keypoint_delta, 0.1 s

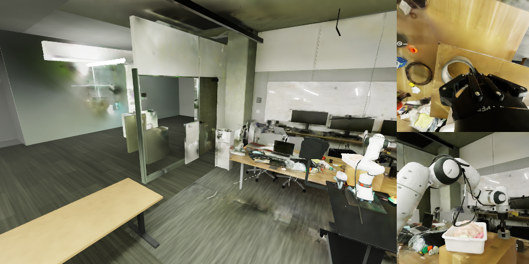R 2469 1072 2327, 3 100 -4, -41 -3 -91, 10. Camera 1383, 0 26 96, 100 0 0

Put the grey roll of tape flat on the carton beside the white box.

R496497501489499503497501520
